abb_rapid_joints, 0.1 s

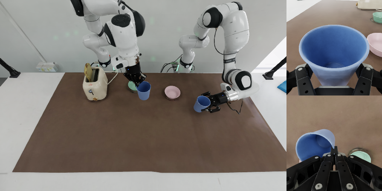R joints 16 9 14 -93 4 106 54, 534 -65 256, 3 14 -99, -41 -90 -14, 3. L joints -1 19 17 -120 -74 97 139, 569 346 86, 17 -92 -36, -98 -18 0, 73. Camera 995 -37 788, -59 1 -81, 0 100 1
T_ROB_R: MoveAbsJ [16.0,8.8,13.7,-92.9,4.4,106.3,54.2], vmax, fine, tool0;
T_ROB_R: g_MoveTo 3.2;
T_ROB_L: MoveAbsJ [-1.2,18.7,16.6,-119.8,-74.0,96.8,139.1], vmax, fine, tool0;
T_ROB_L: g_MoveTo 73.0;

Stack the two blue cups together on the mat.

T_ROB_R: MoveAbsJ [17.9,11.9,14.1,-89.1,0.6,105.2,58.5], vmax, fine, tool0;
T_ROB_R: g_MoveTo 0.0;
T_ROB_L: MoveAbsJ [-3.8,18.8,14.1,-118.6,-72.3,97.4,137.8], vmax, fine, tool0;
T_ROB_L: g_MoveTo 32.5;
